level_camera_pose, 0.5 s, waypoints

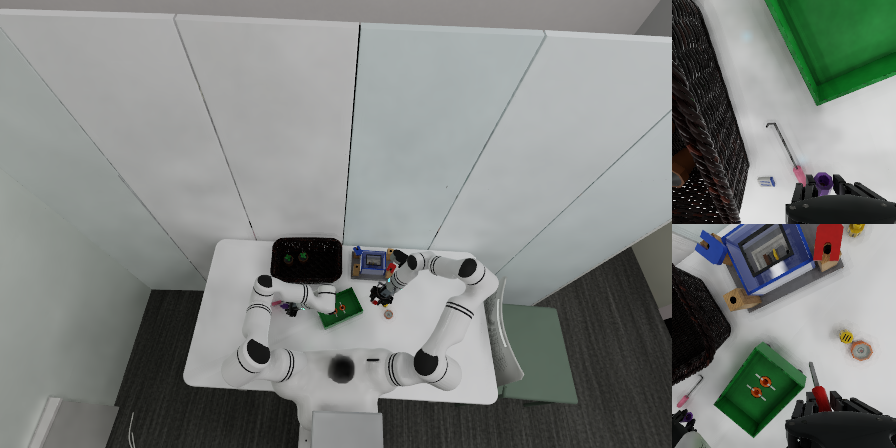R 171 1318 429, -33 94 -8, 85 27 -45, 17. L -174 1402 431, -49 86 16, -8 14 -99, 20. Camera 1462, 1 86 50, 100 -1 0
R543830357467594492585527455017 L456850358451586516492514401020

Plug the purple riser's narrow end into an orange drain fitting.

R536818367453588502588547507000 L462839365475595519542528414000
